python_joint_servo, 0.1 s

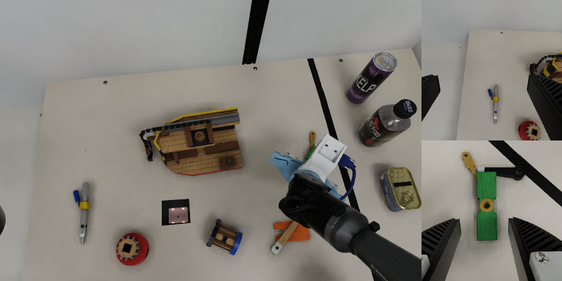R joints 24 86 -38 -46 43 102, 295 -281 53, 41 -36 -84, -69 -72 -2, 53. L joints -1 43 -69 -2 69 0, 215 282 338, 78 -2 -62, 0 -100 3, 95. Camera 121 -39 710, 38 -4 -92, -11 -99 0
right.servo_j([0.421, 1.494, -0.667, -0.810, 0.748, 1.786])
right.gripper.move(0.053)
left.servo_j([-0.014, 0.752, -1.196, -0.031, 1.205, -0.005])
left.gripper.move(0.095)

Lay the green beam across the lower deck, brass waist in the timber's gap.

right.servo_j([0.406, 1.525, -0.647, -0.839, 0.704, 1.821])
right.gripper.move(0.044)
